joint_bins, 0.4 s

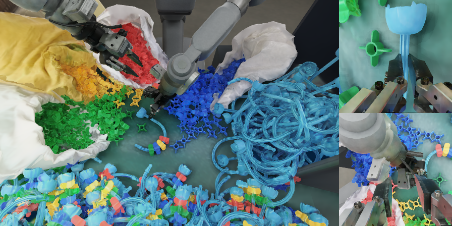R joints -114 -74 49 47 100 -26 -82, 621 -121 321, -4 52 -85, 89 -37 -27, 33. L joints 152 86 -97 -52 -28 -1 46, 643 -109 29, 17 -42 -89, -78 49 -39, 10. Camera 983 -26 757, -45 0 -89, -1 100 0

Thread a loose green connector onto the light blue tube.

128 128 128 128 128 128 128 98 128 127 128 127 128 128 128 0
